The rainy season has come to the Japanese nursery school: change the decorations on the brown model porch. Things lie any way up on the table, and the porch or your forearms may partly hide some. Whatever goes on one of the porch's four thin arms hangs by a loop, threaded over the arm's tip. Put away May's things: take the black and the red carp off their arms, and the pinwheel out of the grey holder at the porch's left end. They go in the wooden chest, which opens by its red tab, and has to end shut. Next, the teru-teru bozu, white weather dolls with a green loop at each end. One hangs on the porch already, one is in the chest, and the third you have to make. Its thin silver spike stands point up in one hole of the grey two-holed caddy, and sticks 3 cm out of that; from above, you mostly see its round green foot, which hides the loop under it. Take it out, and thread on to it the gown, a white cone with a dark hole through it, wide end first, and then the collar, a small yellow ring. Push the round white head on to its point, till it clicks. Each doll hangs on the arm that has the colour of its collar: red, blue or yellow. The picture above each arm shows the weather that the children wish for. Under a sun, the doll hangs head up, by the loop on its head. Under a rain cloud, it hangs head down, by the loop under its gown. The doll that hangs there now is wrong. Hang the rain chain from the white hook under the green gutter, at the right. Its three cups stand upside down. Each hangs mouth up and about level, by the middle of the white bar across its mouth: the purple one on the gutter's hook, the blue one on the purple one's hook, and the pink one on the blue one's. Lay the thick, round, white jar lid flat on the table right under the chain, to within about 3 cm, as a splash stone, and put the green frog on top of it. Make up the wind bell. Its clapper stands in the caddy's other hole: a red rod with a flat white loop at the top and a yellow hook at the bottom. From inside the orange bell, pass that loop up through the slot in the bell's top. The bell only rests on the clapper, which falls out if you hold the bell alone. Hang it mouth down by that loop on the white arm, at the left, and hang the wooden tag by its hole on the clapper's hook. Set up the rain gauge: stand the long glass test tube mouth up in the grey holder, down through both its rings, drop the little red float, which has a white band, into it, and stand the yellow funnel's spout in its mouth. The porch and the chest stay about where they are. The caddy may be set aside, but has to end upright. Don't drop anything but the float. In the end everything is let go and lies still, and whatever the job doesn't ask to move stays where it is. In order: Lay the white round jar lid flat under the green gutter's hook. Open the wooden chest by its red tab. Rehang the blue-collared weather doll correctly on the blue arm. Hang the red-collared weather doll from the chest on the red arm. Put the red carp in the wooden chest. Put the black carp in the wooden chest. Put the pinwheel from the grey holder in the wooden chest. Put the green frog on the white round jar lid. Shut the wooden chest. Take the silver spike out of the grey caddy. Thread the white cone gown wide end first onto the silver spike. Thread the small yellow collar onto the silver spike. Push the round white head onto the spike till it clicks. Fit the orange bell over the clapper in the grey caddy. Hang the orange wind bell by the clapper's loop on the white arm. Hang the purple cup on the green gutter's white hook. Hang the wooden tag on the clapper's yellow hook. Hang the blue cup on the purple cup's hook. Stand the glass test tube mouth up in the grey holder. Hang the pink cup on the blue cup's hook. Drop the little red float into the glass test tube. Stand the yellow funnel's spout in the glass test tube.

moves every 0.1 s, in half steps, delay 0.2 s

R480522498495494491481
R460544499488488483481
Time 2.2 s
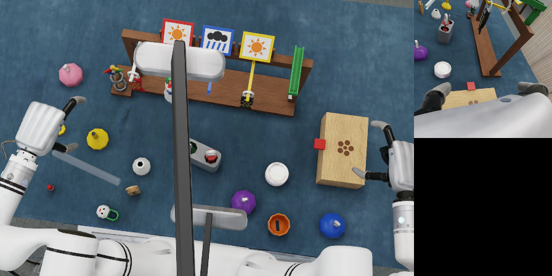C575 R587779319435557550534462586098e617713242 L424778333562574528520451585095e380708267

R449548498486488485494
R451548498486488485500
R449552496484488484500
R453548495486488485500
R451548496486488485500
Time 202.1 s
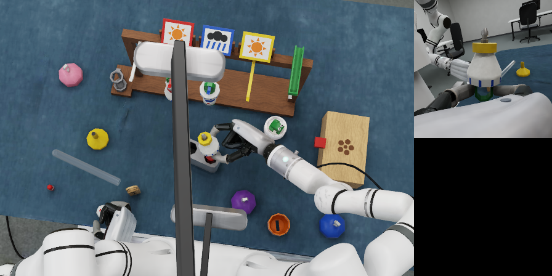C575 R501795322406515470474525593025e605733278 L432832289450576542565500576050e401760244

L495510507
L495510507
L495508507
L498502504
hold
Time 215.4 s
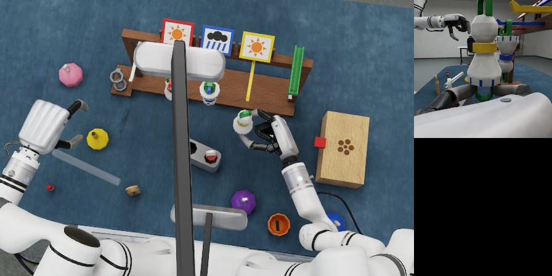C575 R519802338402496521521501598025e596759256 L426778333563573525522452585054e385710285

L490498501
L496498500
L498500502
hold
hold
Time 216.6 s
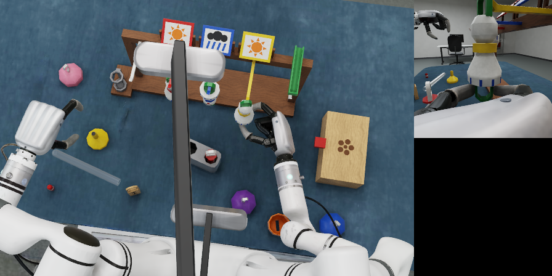C575 R520802345408496540540502592025e589765253 L424778333562574528520451585054e385710284

R504502516e503494526
R501506512e501494526
R503510512
R503510510
R503508510
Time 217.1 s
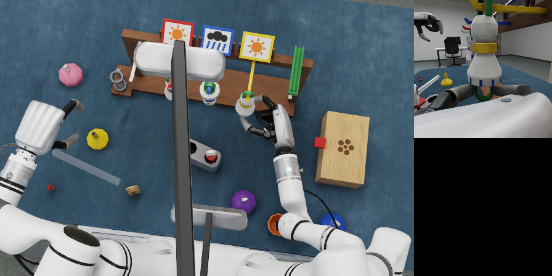C575 R521804349409497541541502591025e588765258 L424778333562574528520451585054e385710284

R503508512
R501506512
R501502506e500494518
Re502494516
hold
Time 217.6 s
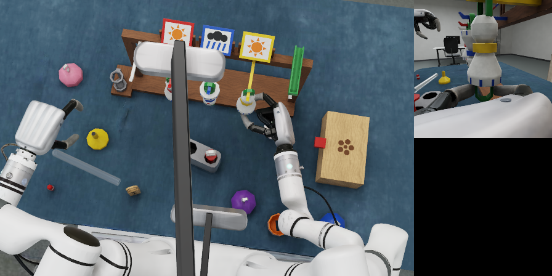C575 R521805351409496541541502591025e587765259 L424778333562574528520451585054e385710284

hold
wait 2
R500500502500500500527
R500500500500500500527
R500500500500500500518
R500502500500500500506
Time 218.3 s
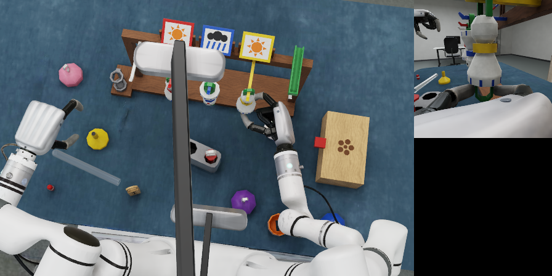C575 R521805351409496541541502591039e587765261 L424778333562574528520451585054e385710284

hold
hold
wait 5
R527500487
R556502475
R550504482
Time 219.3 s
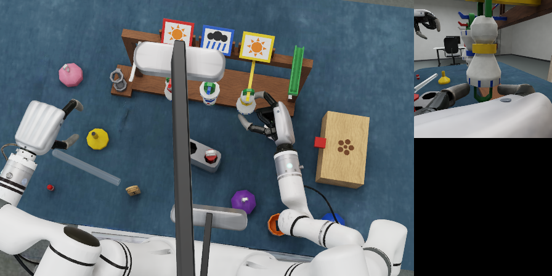C575 R522805350409495540540503592041e589764260 L424778333562574528520451585054e385710284

R533508468500494484532
R526510449499486474532
R530514442499484470516
R520512443498484468505
R514512444498484468500
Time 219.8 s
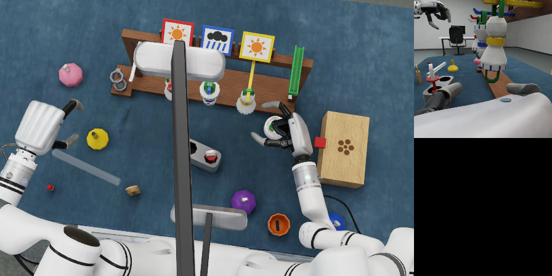C575 R532807340406511533533497594069e598757256 L424778333562574528520451585054e385710284

R516512444499484470500
R518514444499482470500
R515516442498482468500
R515516442500482468500
R515514442499484470500
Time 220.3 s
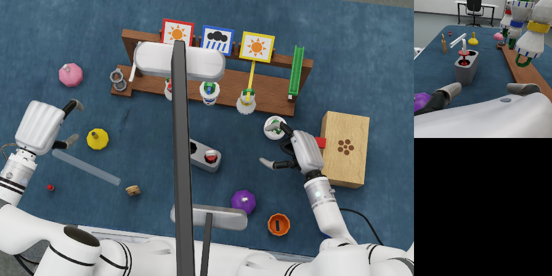C575 R536811326410539519516489598069e606748252 L424778333562574528520451585054e385710284

R518514444498484468500
R516512444499482470500e518464498
R515514442499482470500e516466498
R516514444499484470500
R516512444499484470500
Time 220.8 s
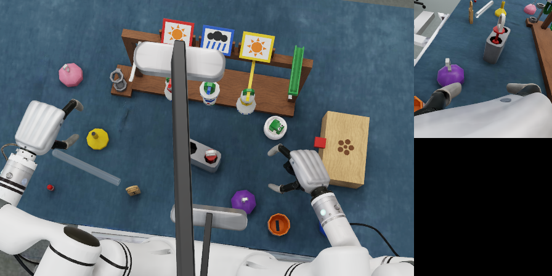C575 R539815311423564505496488599069e611739249 L424778333562574528520451585054e385710284

R516512444499482470500
R515512442499482470500
R515514442499484470500
R508508465498492484500
R507506471497492488500
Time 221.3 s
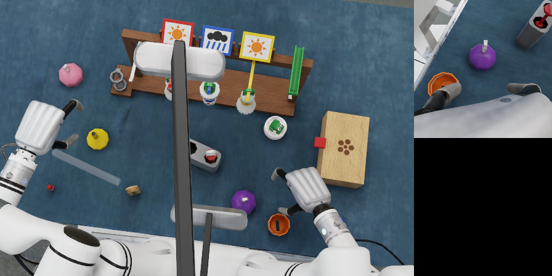C575 R544819297446584494476491597069e614733247 L424778333562574528520451585054e385710284

R510508467498488480500
R510508463498490482500
R505504477497496492500
R506504483499496492500
R506504481499494490500
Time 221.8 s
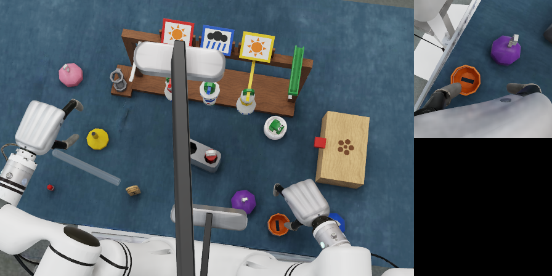C575 R545820290457590490468496595069e615731244 L424778333562574528520451585054e385710284

R504504479499496492500
R504504483499496492500
R504504485499496492500
R504502485499496494500
R504504483497496494500
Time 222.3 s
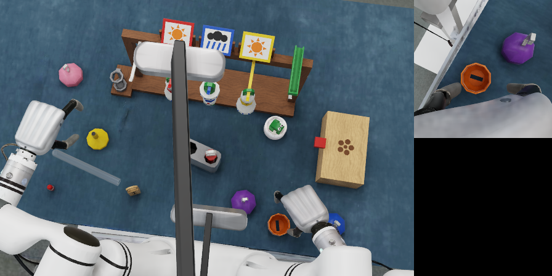C575 R546821286466593488463498593069e615731243 L424778333562574528520451585054e385710284

R503502488497498494500
R501500494
hold
hold
hold
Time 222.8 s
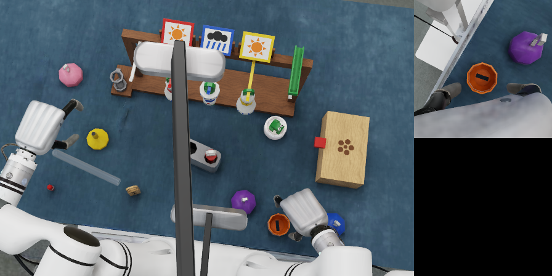C575 R547821284469594487462500592069e615731242 L424778333562574528520451585055e385710284

R497516494
R493526493
R489526495
R490522497502502500500
R494518497
R496508498
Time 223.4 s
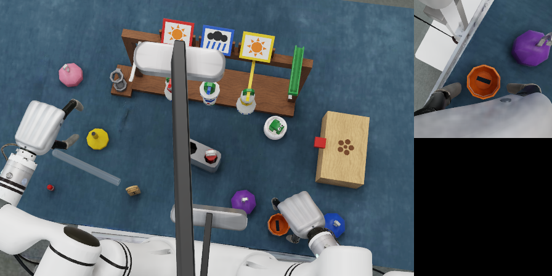C575 R546827283469594487462501593069e613734241 L424778333562574528520451585055e385710284

R496508500500500502493
R496512498500500502493
R496514498
R494512499
R496508500
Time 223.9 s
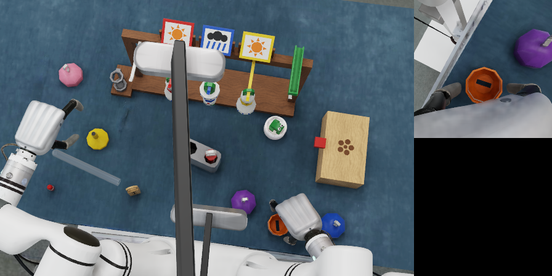C575 R545830282468594487462500593069e612738240 L424778333562574528520451585055e385710284

hold
hold
R500500500500502500460
R500500500500502500460
R500500500500500500460
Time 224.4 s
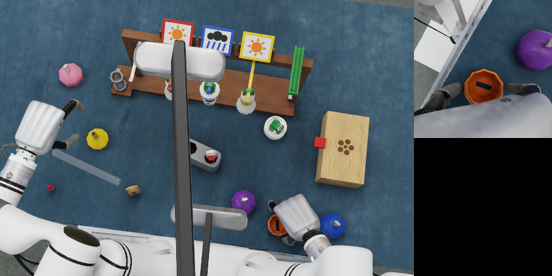C575 R544831282468594487463500593053e612739240 L424778333562574528520451585055e385710284

R500500500500500500460
R500500502500500500460
hold
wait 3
R500474500 L528494499501510492517
R500448500 L558490497504522481517
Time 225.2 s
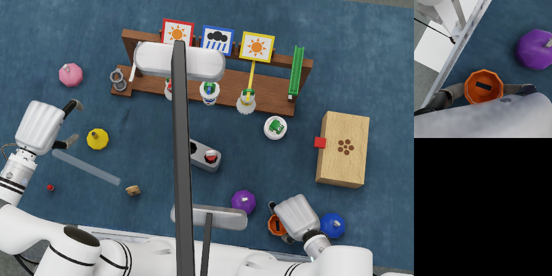C575 R544831282468594487463500593053e612738240 L424778333562574528520451585055e385711284

R500458500 L550490498504520485509
R494464503493504507490 L550490498504518485500
R487456506487504514490 L564486497506524481500
R489464509493502511490 L552490498504520485500
R485476512490504515490 L548490498504520485500
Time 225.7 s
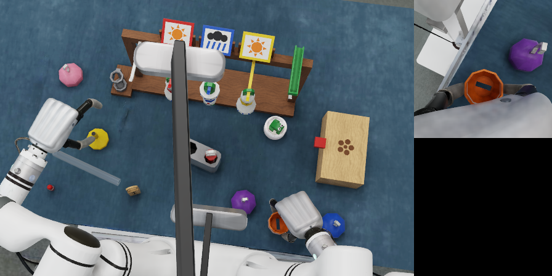C575 R542819283463591484464502593053e614732242 L438775332576562517527445579067e387715287

R476478517483506524490 L562486497506524481500
R484482516490504515490 L550490496504518485500
R485484514490504515490 L548490496504518485500
R476478517483506524490 L562486495506524479500
R484482516490502515490 L550488496504520485500e509526507
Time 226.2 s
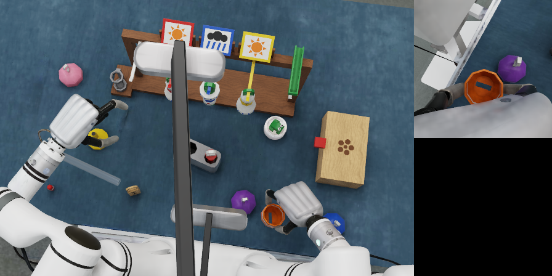C575 R537814286447581476469508595053e616725249 L451773332586551505532439572067e390722292

R483482514490502515490 L548490496504520485500e511526507
R476478517482506522490 L558488495506524481500
R486484516489504513490 L548490495504518485500
R486484516488504516490 L548488496504518485500
R476476519483506524490 L562486495506526481500
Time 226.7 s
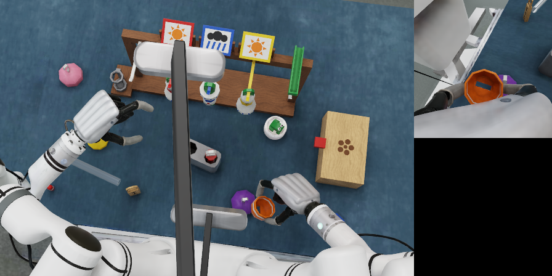C575 R532809291433568470471514595053e616720256 L464770330592537489535431563067e395730296

R486484516491502513490 L548490495504520485500
R485486514489502513490 L546490495504518485500
R476476519481506524490 L560486495506526479500
R486484516490502515490 L546490497506518485500
R487486514491502513490 L546492495507518487500e535538504
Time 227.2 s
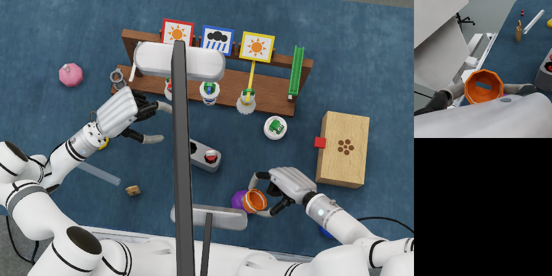C575 R526802295419547465473523594053e615718259 L478767329593522471535423554067e404738300

R478476521482506522490 L560486493506526479500e555552504
R486484516491502513490 L544492497505516487500
R485484514491500513490 L514498498504504498500
R476474519481504524490
R473472525483504526490
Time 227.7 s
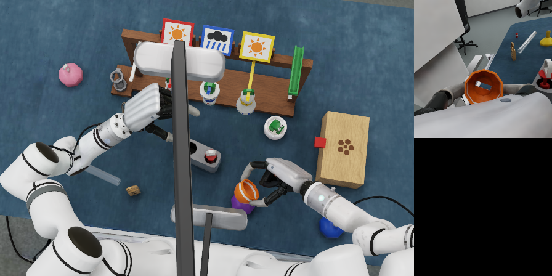C575 R522797299411528465473531591053e615717263 L488765328590514459534418547068e413747302

R472472523483504526490
R472470523483504526490
R472472523481504526490
R472472523481504526490 Le491506491
R472470521481504526490 Le491506489
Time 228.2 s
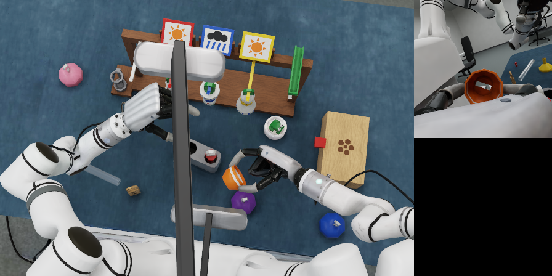C575 R515789306405496468470541586053e612718270 L488765328590514459534418546068e413747302

R474470521481504526490 L498500504
R474470523481504526490
R474470523481504526490
R474468523481504528490
R474468523479504529490
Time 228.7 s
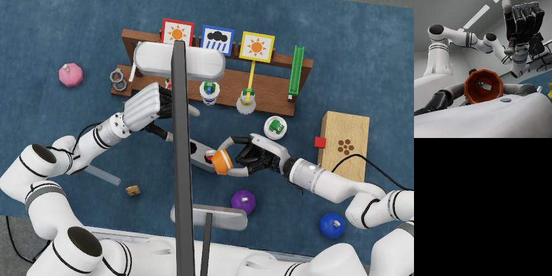C575 R508780313408467478463549579053e607721279 L488765328590514459534418546068e412747301

R474470523479504527490
R485484512490500515490
R487486512491500513490
R486482516486502518490 Le493506491
R483480514488502517490 Le493506491
